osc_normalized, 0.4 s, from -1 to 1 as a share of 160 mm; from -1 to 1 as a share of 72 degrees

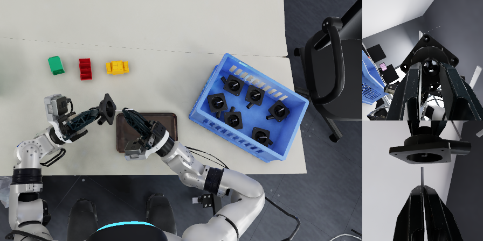R 297 -8 200, 63 71 32, -70 33 64, 2. L 306 59 183, 33 -77 54, -45 37 81, 17. Camera 141 3 860, 20 -19 -96, -6 -98 18

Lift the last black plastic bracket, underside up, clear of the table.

[0.002, -0.006, -0.001, 0.000, 0.005, -0.001, 1.00, 0.001, 0.000, 0.001, 0.000, 0.000, 0.000, 1.00]
